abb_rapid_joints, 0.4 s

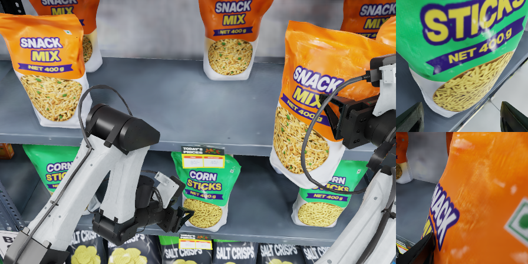R joints -40 37 41 -19 -67 -14, 240 -251 206, 88 46 -10, 46 -89 0, 50. L joints -26 153 33 87 16 3, 324 35 -244, 60 -62 -51, -66 -74 11, 67. Camera -246 -51 551, 74 5 -67, 7 -100 0
T_ROB_R: MoveAbsJ [-40.4,36.7,41.2,-19.0,-67.5,-13.7], vmax, fine, tool0;
T_ROB_R: g_MoveTo 50.4;
T_ROB_L: MoveAbsJ [-26.3,153.0,33.5,87.0,16.5,2.7], vmax, fine, tool0;
T_ROB_L: g_MoveTo 66.6;

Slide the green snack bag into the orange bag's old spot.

T_ROB_R: g_MoveTo 15.3;
T_ROB_L: MoveAbsJ [-45.1,165.0,41.9,87.0,-19.0,-14.7], vmax, fine, tool0;
T_ROB_L: g_MoveTo 66.3;
